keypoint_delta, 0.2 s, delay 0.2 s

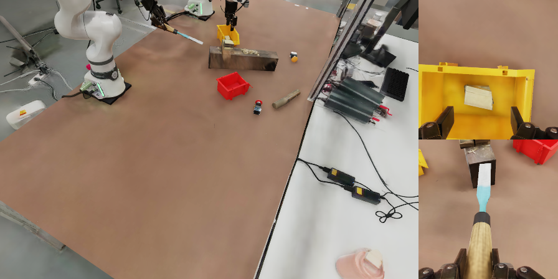R -202 668 1282, 55 83 -11, -19 0 -98, 33. L 188 763 1508, 8 100 3, 34 0 -94, 68. Camera 870, 5 80 60, 100 -6 0

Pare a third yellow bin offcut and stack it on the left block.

R500500500494500468506500532 L501503510505499507497500494
